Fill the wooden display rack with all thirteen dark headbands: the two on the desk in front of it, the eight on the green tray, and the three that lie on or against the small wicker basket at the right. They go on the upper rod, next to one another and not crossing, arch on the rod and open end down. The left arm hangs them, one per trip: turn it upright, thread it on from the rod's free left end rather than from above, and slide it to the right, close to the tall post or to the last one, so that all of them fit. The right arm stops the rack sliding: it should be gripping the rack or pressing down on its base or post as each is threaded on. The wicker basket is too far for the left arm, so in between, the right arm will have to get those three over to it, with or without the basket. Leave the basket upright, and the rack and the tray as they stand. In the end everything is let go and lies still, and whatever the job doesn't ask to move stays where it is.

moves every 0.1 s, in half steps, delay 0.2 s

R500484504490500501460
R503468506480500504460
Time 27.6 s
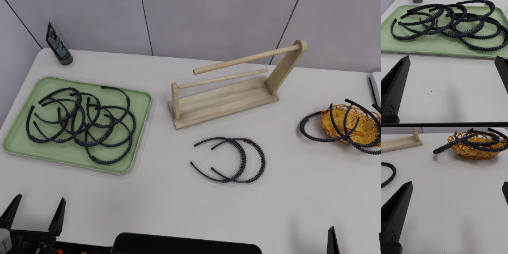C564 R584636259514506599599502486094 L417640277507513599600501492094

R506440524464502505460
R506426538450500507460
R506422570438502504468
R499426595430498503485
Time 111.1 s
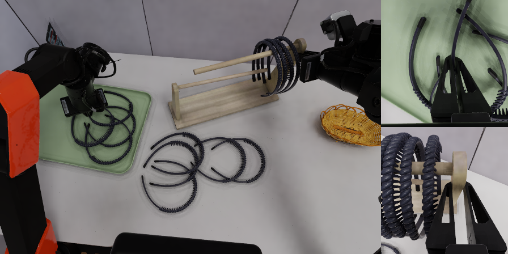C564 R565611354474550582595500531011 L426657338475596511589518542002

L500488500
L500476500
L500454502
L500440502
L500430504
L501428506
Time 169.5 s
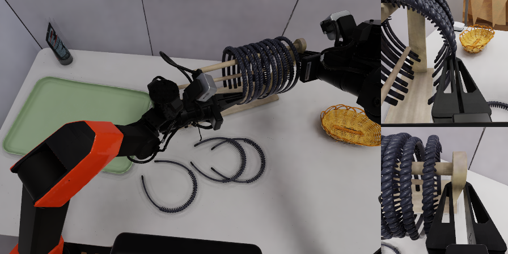C564 R565611354474550582595500531011 L533621329595501530530503405002

hold
hold
hold
hold
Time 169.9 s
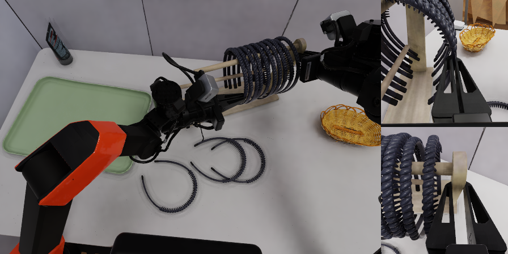C564 R565611354474550582595500531011 L533621329595502530530503405002

L500498500500500498516
L500500500500500500516
L500500500500500500512
hold
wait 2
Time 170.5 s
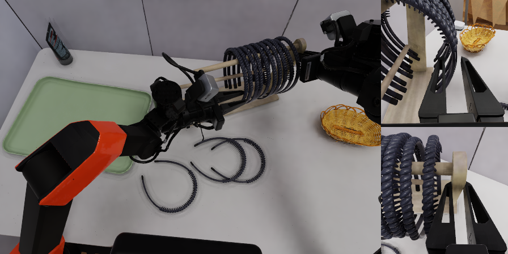C564 R565611354474550582595500531011 L533621329595501530530502405017

hold
L477500494
L457500486
L461516471500504520500
L473524466502506540500
L494530454503510554500
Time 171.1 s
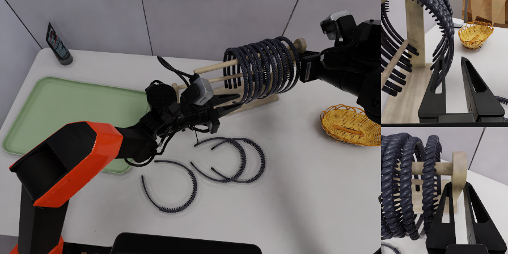C564 R565611354474550582595500531011 L528624327595507530530504405017

L509528449503512558500
L511526441504516560500
L504530439504516562500
L494530438504518562500
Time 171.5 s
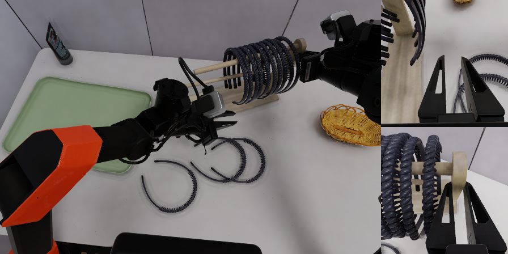C564 R565611354474550582595500531011 L528634317586545523517516403017

L486532435504522562500
L474536434504524562500
L466538433504524562500
L460536437504524560500
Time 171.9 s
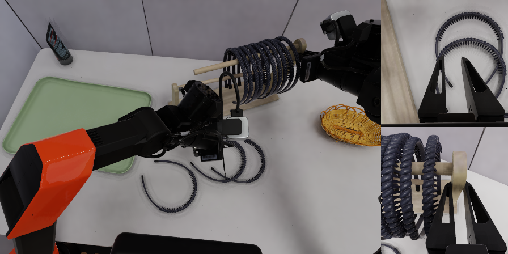C564 R565611354474550582595500531011 L524640305561578515494523403017

L456538442504526560500
L462538453503522550500
L468538463502518542500
L478534478501512528500
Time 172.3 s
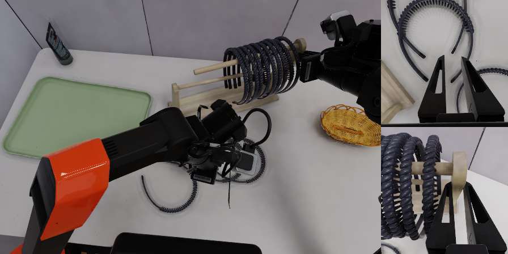C564 R565611354474550582595500531011 L515646293528595511469520407017

L491530487499508516500
L496518496499502508500
L496508498
hold
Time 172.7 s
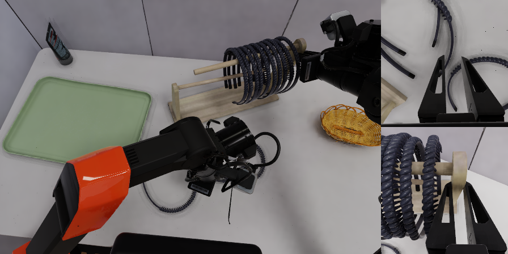C564 R565611354474550582595500531011 L512651290516598510462515409017

hold
hold
L502524502
L507546505502500502500
L502556504
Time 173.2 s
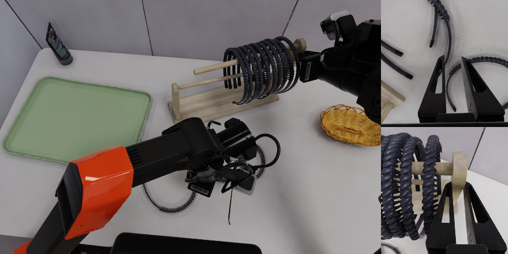C564 R565611354474550582595500531011 L513652290516598510462515409017

L502552502
L502538502
L500528502
L500516502
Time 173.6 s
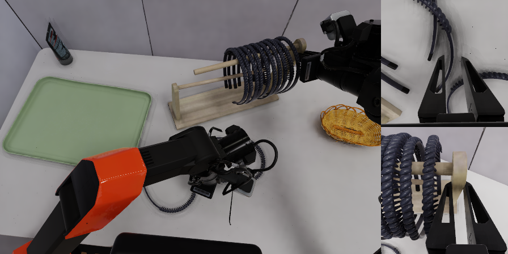C564 R565611354474550582595500531011 L514661291515598511462516409017

L498508500
L498502500500500500483
L498502500500500500483
L498502500500500500494
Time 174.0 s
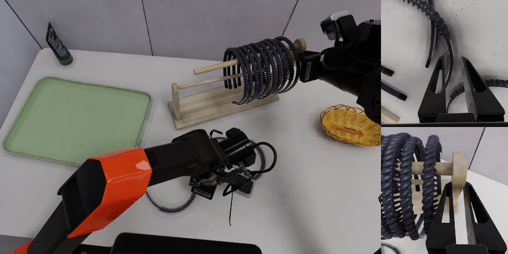C564 R565611354474550582595500531011 L514663291514598511462515409007

hold
hold
hold
L500488500
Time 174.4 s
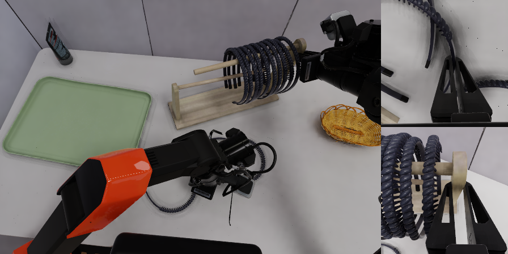C564 R565611354474550582595500531011 L514663291514598511462515409003

L500476500
L502454502
L504436502
L506428501
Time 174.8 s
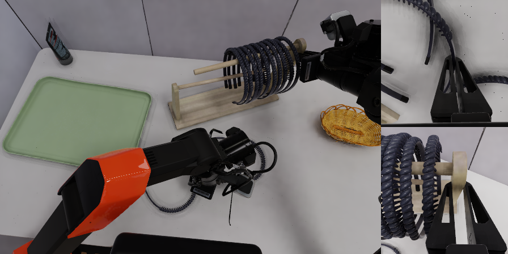C564 R565611354474550582595500531011 L513660291513599510461514409003

L506426503
L506456503
L508488503
L502504500
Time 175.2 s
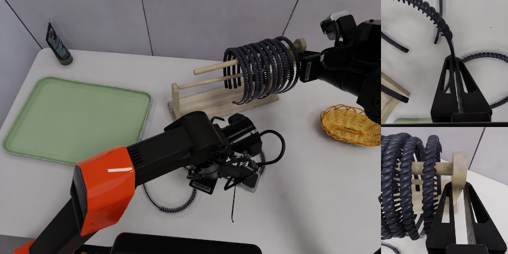C564 R565611354474550582595500531011 L514646291516598511461516409003

hold
hold
hold
hold
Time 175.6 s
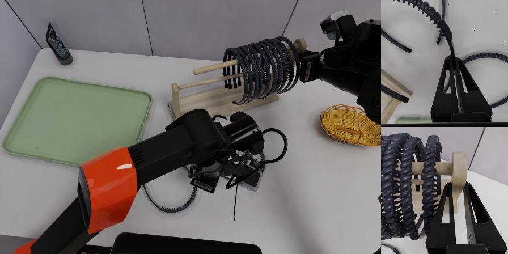C564 R565611354474550582595500531011 L514647291514598511461515409003

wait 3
L501494506498500498499
L499488510498500496499
L496494520497500488499
L488504527494498482499
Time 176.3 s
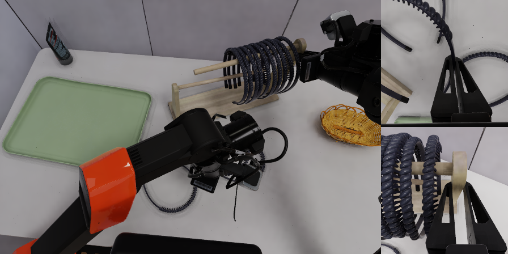C564 R565611354474550582595500531011 L514645291516598510462516409003

L464508525498494474499
L450504519501492468499
L429500511504490455499
L414498508509486445499
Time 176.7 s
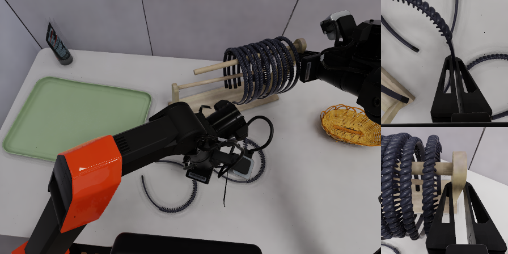C564 R565611354474550582595500531011 L512648296529595509466518408003

L407478511514480432499
L403462511519478424499
L410430520522474416499
L420404526524474413499
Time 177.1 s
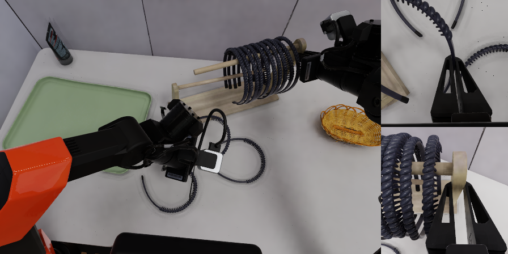C564 R565611354474550582595500531011 L502648299554583516481530407003

L433376538526476417499
L450364545525480425499
L463366552522486436499
L469372555519492440499
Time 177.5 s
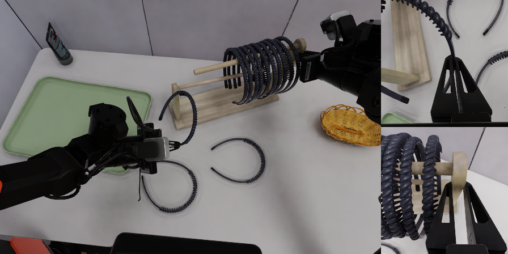C564 R565611354474550582595500531011 L492627307584541536516544411003

L465398559511496445499
L461422560505502449499
L499486550499502470499
L536536541497500488499
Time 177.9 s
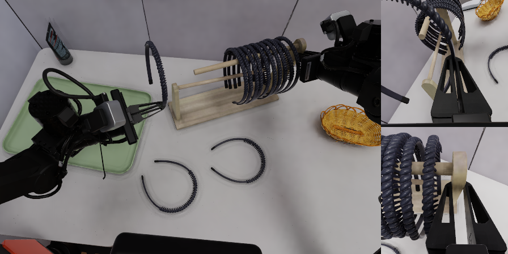C564 R565611354474550582595500531011 L486602317592500539536539415002

L567554528492502499499
L571544526494502503499
L568536520
L562540518
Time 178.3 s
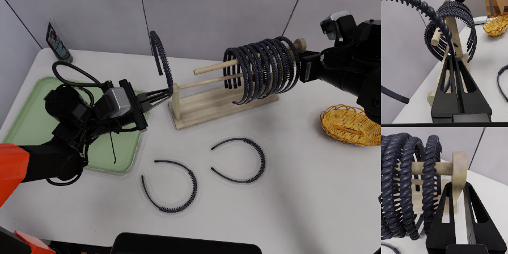C564 R565611354474550582595500531011 L495608324592496539538535414002

L554552515
L549566513
L555562509494500501499
L565554504490500499499
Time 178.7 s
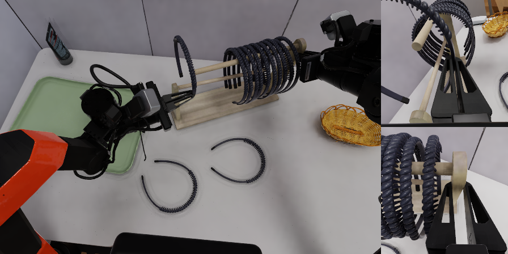C564 R565611354474550582595500531011 L505615327592495539538535415002

L580538501486502497499
L593528501482502496499
L585518506486502495499
L571514509492502499499
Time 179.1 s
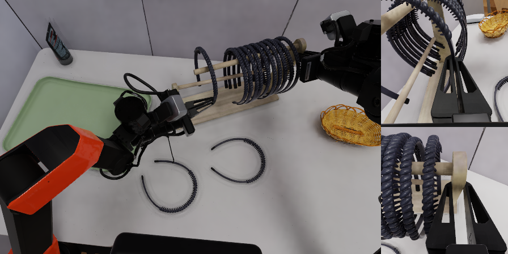C564 R565611354474550582595500531011 L520622327592496540539526412002

L541514512
L521514508
L508512503
L504506502
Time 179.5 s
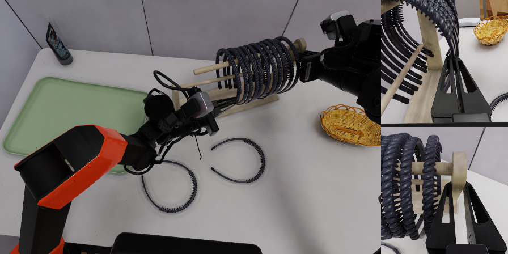C564 R565611354474550582595500531011 L529624329592497539539523411002

hold
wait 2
L500502500500500500516
L500502500500500500516
L500502500500500500511
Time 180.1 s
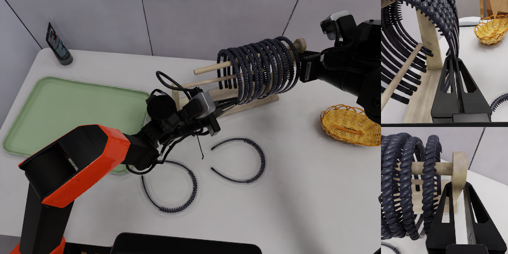C564 R565611354474550582595500531011 L530624329592497539538523411005

hold
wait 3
L479502490
L458502482
L462530475496500520500
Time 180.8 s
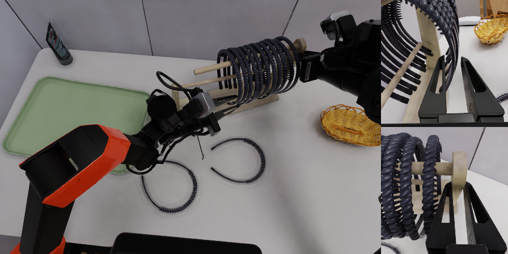C564 R565611354474550582595500531011 L529625328592497539538523411017

L475548472493498537500
L489564463491502553500
L498568452492506561500
L491558445494512561500
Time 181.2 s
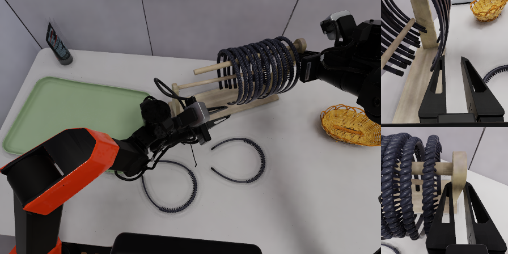C564 R565611354474550582595500531011 L524637323590522539532527409017

L484548437495516559500
L465540431496520561500
L455534426496524561500
L440520421497526558500
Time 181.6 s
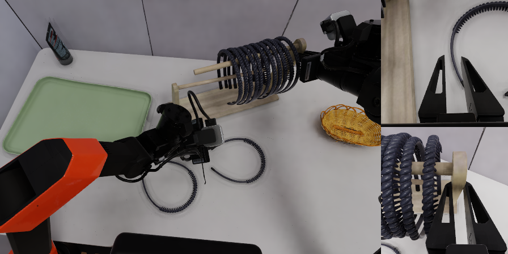C564 R565611354474550582595500531011 L519651310574562528508532406017

L430512418497530558500
L416500415495534557500
L408490418495536555500
L398480421495536553500
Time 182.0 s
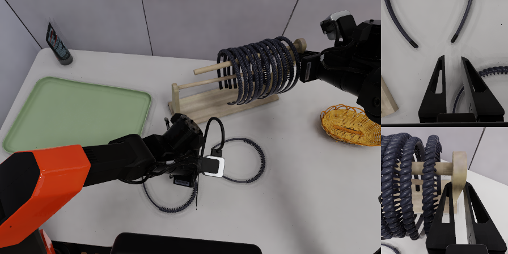C564 R565611354474550582595500531011 L505657294545589513475526407017

L396472423493538551500
L410472438494532541500
L427474453495528533500
L451488470496518520500
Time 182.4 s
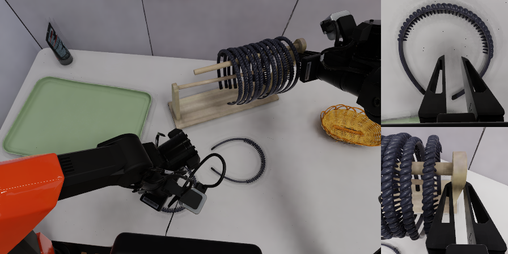C564 R565611354474550582595500531011 L484653279512599501446507416017

L470498483497512512500
L485502493501506506500
L492500497
L496500498
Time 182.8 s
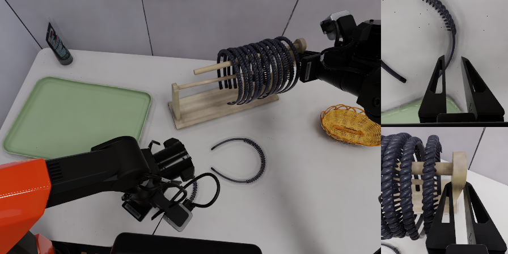C564 R565611354474550582595500531011 L478652275501600498438500422017

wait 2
L498522498
L498544496498498500500
L498552496
L498550498
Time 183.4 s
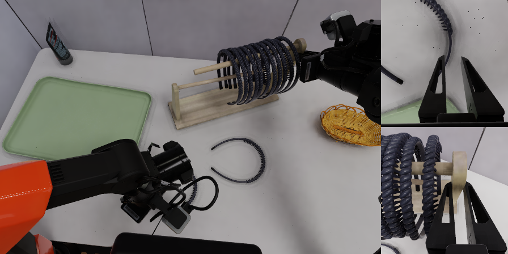C564 R565611354474550582595500531011 L477655275502600499438500422017

L500538498
L500528498
L500514500
L500506500
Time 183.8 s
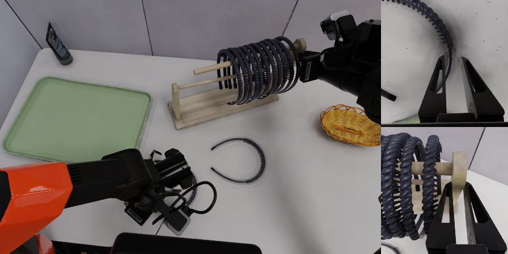C564 R565611354474550582595500531011 L477663274501600499438499422017

L500502500500500500484
L500502500500500500484
L500502500500500498494
hold
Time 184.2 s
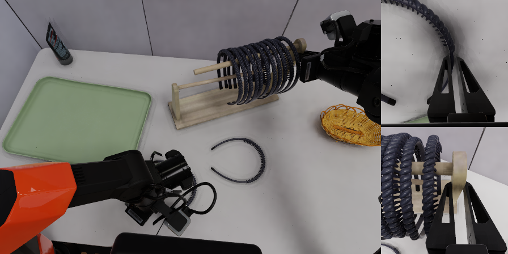C564 R565611354474550582595500531011 L477663274501600498438499422002

hold
hold
L500490500
L500478500
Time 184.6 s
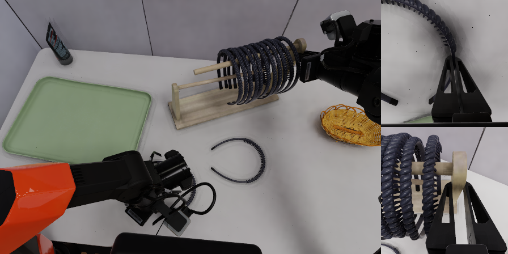C564 R565611354474550582595500531011 L477663274501600499438500422002

L502454500
L504436502
L506424501
L504420502
L504448502
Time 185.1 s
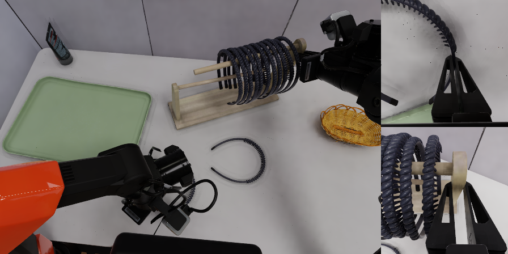C564 R565611354474550582595500531011 L476654274499600497438498422002

L506476501
L502494500
hold
hold
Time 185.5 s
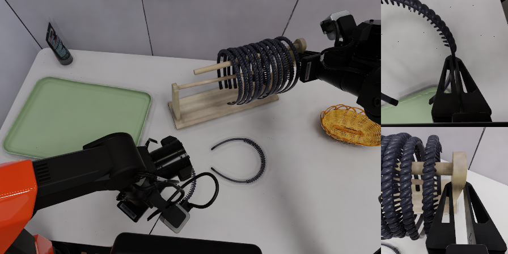C564 R565611354474551582595500531011 L477648275501600498438499421002

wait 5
L507484505499494492499
L513470511501490484499
L526460526501482468499
L536454537500474456499
L541448552501468448499
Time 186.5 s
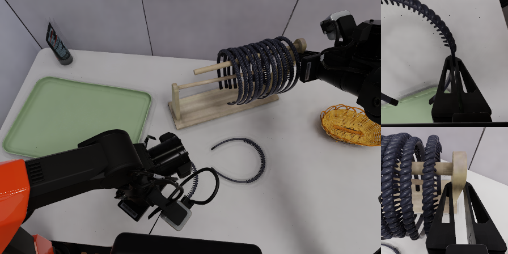C564 R565611354474551582595500531011 L480644276511599497443504418002

L539448557501466444499
L534446563500466440499
L528442566500468440499
L520438568502470440499
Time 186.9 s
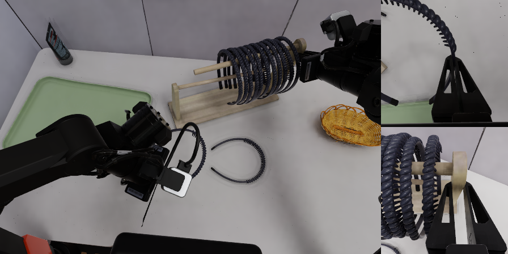C564 R565611354474551582595500531011 L489634287548588503469520407002

L516438569503472442499
L502436568500474440499
L494434569502476440499
L478434568502480440499
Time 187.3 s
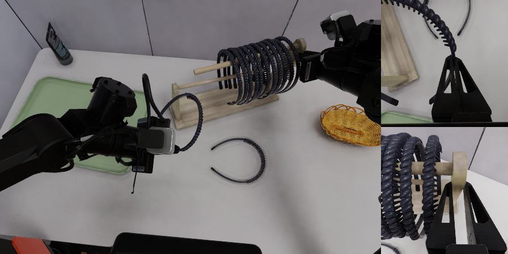C564 R565611354474551582595500531011 L494621300579560515498526404002

L468434565502484440499
L453440561503484442499
L445446555505486443499
L478476546504492461499
